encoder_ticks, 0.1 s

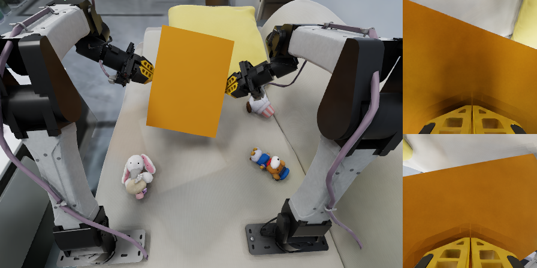R joints -2 108 88 -61 -50 77, 385 -110 167, 12 77 -63, -94 -11 -32, 0. L joints 3 125 117 -84 55 -65, 425 117 195, 3 -81 -59, 93 -20 32, 0. Camera -52 -1 559, 58 -4 -82, -5 -100 1
2029,3278,3055,1349,1476,2930,0,2082,3470,3381,1090,2669,1313,0

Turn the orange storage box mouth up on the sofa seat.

2031,3222,3032,1379,1418,2708,0,2083,3440,3331,1130,2704,1568,0
